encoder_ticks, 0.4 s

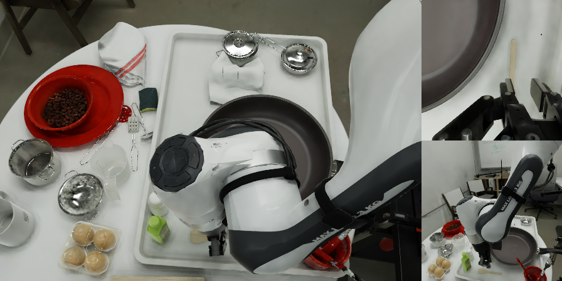R joints 8 38 6 -109 -4 137 6, 561 144 83, -18 -3 -98, -19 98 1, 27. Camera 557 303 785, 6 -45 -89, -99 -13 -1
2144,2482,2112,808,2004,3602,2113,27

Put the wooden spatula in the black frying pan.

2153,2509,2105,826,1991,3618,2120,27
